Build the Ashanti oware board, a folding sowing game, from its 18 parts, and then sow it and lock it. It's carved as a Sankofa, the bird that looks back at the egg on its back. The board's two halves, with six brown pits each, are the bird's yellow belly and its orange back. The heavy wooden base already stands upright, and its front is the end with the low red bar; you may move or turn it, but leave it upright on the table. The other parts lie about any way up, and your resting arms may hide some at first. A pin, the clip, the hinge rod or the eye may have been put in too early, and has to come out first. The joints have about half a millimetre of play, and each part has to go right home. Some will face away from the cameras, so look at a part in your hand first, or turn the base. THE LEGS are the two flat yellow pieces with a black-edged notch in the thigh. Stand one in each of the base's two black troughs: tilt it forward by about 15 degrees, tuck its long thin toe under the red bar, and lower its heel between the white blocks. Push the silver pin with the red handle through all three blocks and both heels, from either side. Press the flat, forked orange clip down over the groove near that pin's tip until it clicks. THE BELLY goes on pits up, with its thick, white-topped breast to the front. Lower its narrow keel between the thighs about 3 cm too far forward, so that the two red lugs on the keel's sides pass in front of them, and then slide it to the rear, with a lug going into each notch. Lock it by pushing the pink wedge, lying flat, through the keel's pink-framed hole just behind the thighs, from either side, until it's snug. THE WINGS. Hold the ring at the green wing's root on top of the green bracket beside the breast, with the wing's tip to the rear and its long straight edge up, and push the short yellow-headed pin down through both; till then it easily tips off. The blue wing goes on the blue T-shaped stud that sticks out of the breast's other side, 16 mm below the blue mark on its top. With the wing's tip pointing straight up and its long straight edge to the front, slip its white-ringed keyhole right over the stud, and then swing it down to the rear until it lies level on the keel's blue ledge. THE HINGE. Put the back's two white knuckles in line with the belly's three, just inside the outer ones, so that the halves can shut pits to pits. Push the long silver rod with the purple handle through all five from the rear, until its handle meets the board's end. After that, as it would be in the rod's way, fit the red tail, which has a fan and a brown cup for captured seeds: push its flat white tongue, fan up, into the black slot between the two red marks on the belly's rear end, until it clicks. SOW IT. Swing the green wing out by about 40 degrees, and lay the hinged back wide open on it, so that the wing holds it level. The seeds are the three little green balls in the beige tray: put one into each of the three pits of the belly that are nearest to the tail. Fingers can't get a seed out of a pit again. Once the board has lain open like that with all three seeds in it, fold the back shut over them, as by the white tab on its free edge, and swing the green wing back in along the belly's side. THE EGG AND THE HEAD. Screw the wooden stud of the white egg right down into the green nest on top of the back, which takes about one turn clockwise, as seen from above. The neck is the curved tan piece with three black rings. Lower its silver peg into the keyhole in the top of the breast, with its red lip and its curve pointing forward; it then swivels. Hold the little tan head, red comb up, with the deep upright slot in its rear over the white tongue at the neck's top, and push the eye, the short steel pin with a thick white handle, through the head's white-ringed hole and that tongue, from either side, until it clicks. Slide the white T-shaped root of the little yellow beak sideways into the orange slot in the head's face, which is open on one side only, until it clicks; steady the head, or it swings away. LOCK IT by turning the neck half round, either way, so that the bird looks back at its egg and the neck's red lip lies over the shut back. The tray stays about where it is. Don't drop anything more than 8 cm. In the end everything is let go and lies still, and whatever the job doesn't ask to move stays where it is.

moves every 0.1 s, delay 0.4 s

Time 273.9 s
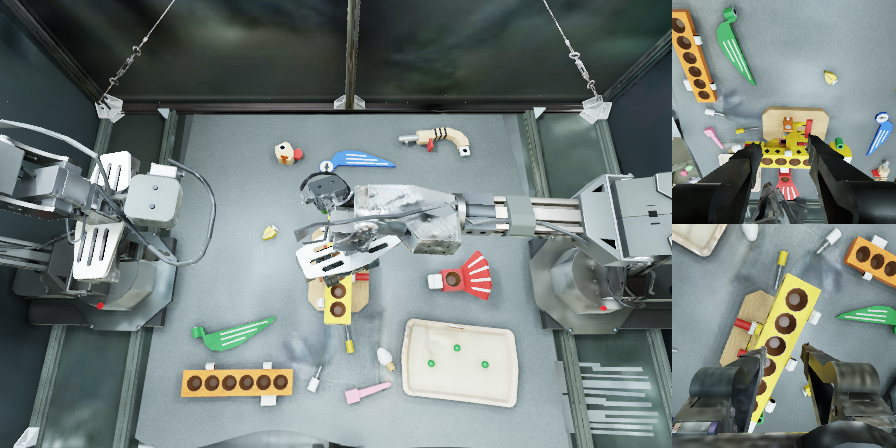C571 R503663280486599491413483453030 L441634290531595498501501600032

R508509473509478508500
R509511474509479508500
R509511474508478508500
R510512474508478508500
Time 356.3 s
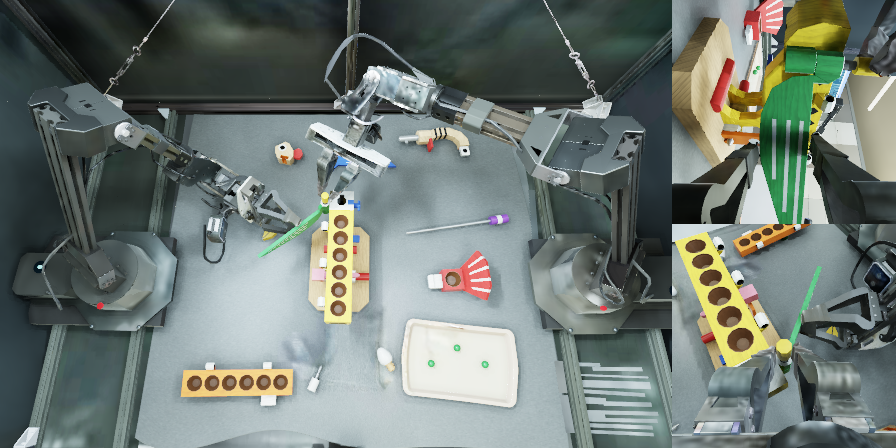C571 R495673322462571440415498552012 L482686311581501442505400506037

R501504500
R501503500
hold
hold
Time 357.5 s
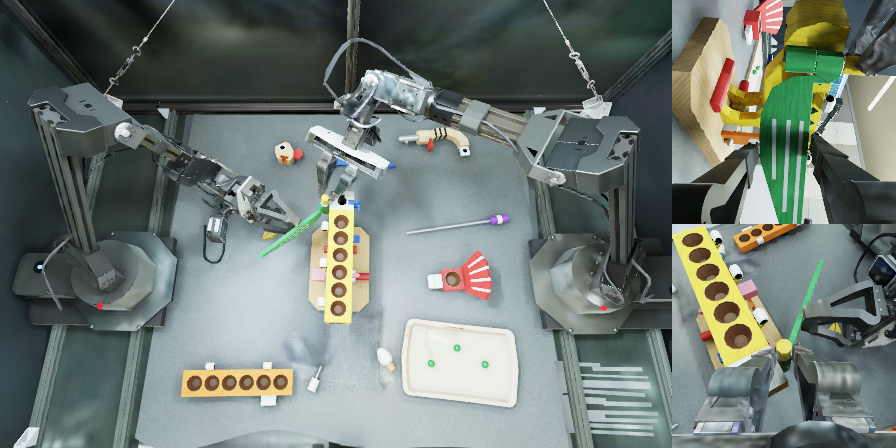C571 R495675322463572441414499552014 L482686311581501442505400506038

R499498499
R499493499 L496500502
R500490499 L493500505
R501486504 L489500508
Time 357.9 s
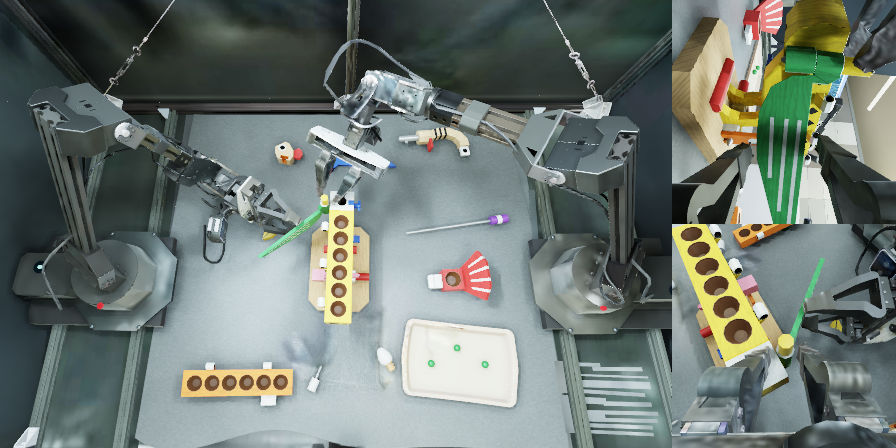C571 R495676322464572441414499552022 L482686311581501442505400506047

R502484507 L488500511
R502483509 L489500511
R502483510 L490500508
R501483510 L492500507
R501484509 L493500506
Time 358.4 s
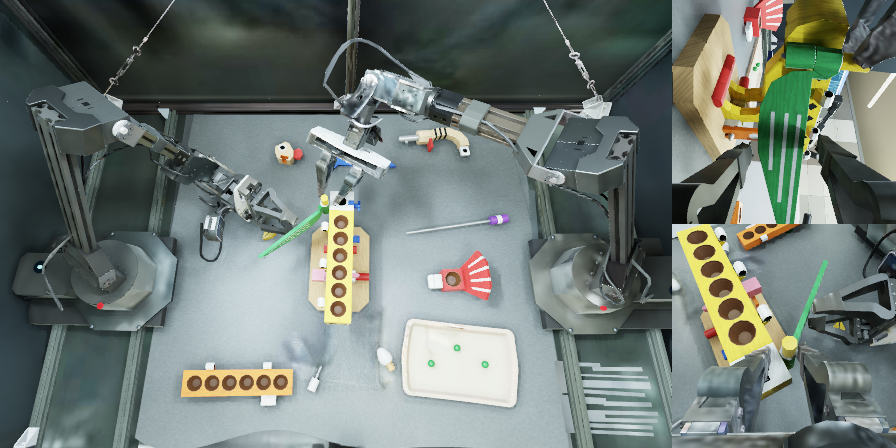C571 R496675322465572440414501550022 L479686313581501441505400506047

R501484508 L493500507
R502484509 L493500507
R501485507 L495500506
R500486506 L497500504
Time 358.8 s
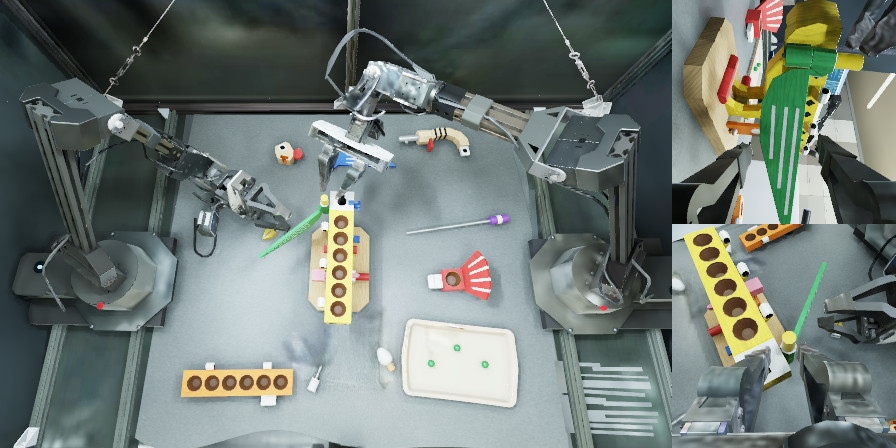C571 R497673324465572439414501550022 L477686314581501441505400506047

R499488504 L498500503
R499489504 L499500503
R499489503 L499500503
R499489503 L499500503
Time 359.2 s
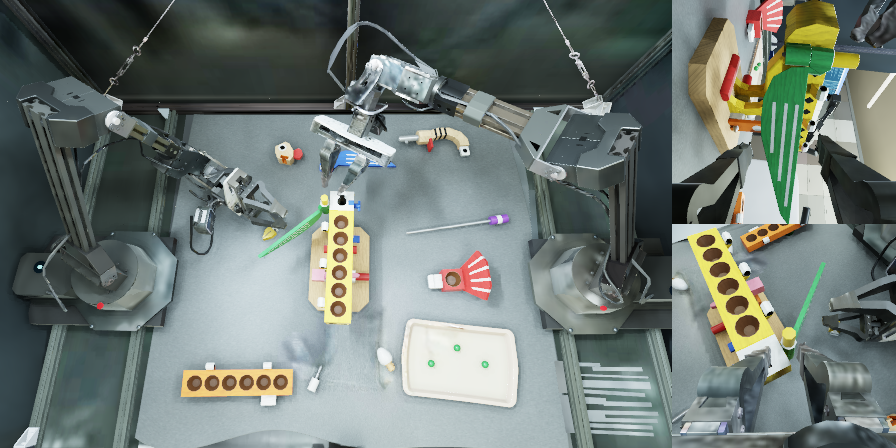C571 R498671326465572439414501551022 L475686315581501441505400506047

R499490503 L499500503
R499492502
R500496501
R500498500
hold
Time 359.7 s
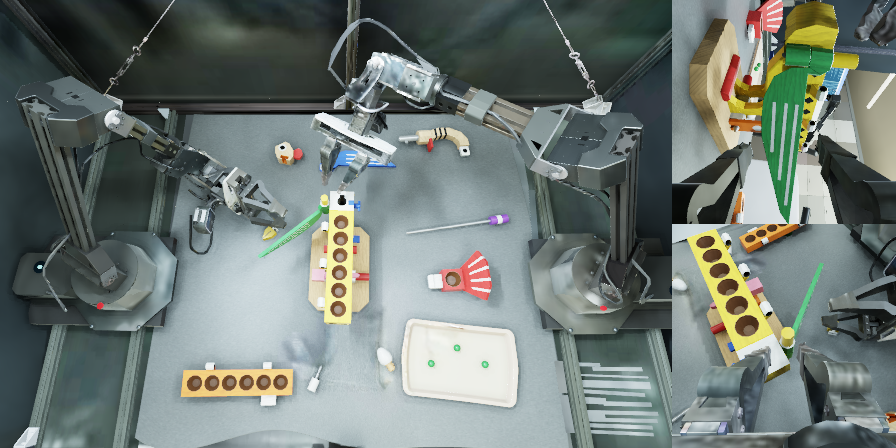C571 R498670326464572440414500551022 L475686316581501441505400506047

hold
hold
hold
hold
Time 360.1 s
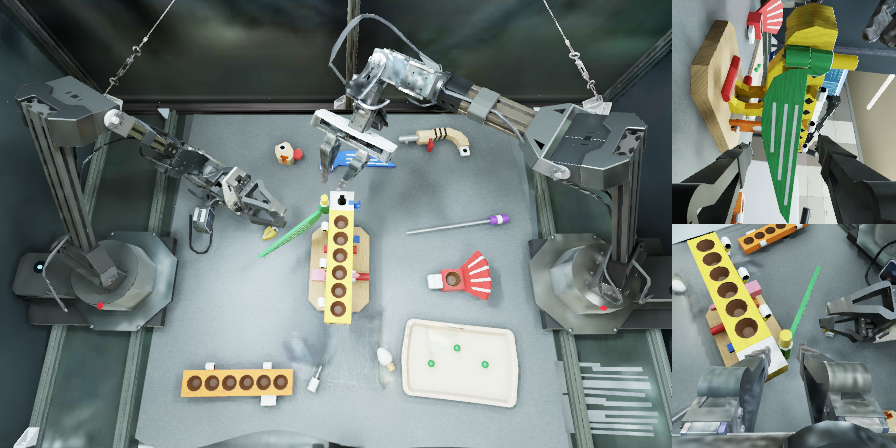C571 R498669326464572440414499551022 L475686316581501441505400506047

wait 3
R499493502501499501528 L497495502502501499500
R499486505501499501528 L494491505504502497500
R499484507503495503516 L492487506507503495500
R500486509505492505500 L492486503510505494500
R499494510507489506500 L492485502514507492500
R499503510509487507500 L492484500516508491500
R499509509510484507500 L492484499518509490500
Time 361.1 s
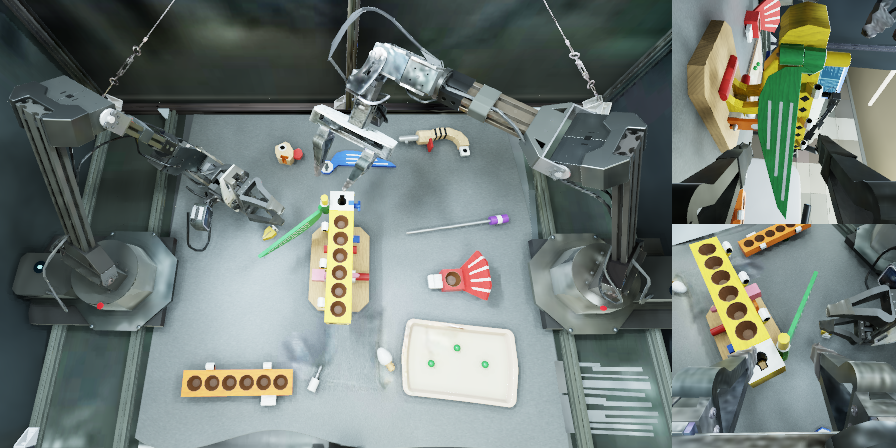C571 R498664327463572441413496550049 L473684317580501440503400503047

R499512510511483507500 L492484499519509490500
R499514509511483507500 L491486499519509490500
R498515509511483507500 L491486499520509489500
R498517509511483507500 L492487498520510489500
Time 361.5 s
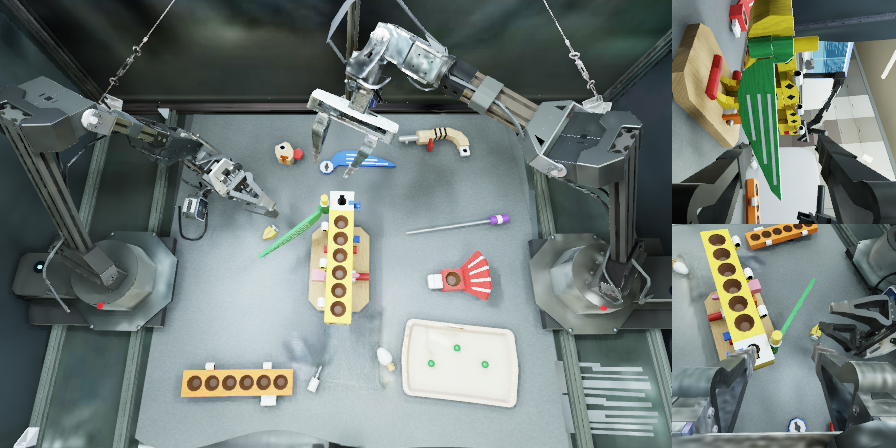C571 R498660331464575444408482535049 L470679318574504433493401485047

R498518507511482507500 L492488498519510490500
R498519506511481507500 L492489498519510490500
R497520505511481506500 L492489498519511490500
R497520505511481506500 L492489499519511490500
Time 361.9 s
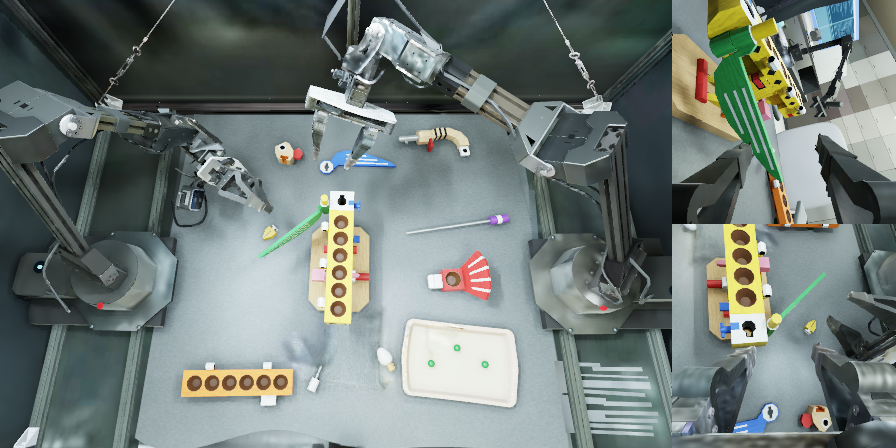C571 R498662334467579449406469512049 L467674317567512427478409465047

R496520504511480505500 L492489499519511490500
R496521504510480505500 L491490499519511490500
R497521504510480505500 L491491500519511490500
R497522504510480505500 L492491500519511491500
